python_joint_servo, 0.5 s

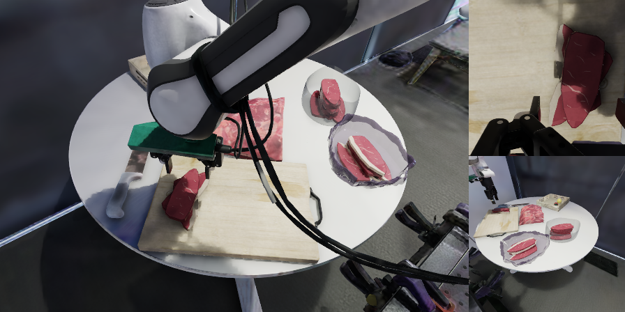R joints 32 39 -8 -96 7 134 70, 611 297 120, -1 1 -100, 73 68 0, 80. Camera 227 501 606, 54 -46 -71, -62 -78 3
arm.servo_j([0.566, 0.674, -0.133, -1.675, 0.128, 2.341, 1.222])
arm.gripper.move(0.080)

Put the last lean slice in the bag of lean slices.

arm.servo_j([0.565, 0.720, -0.135, -1.613, 0.123, 2.326, 1.254])
arm.gripper.move(0.079)
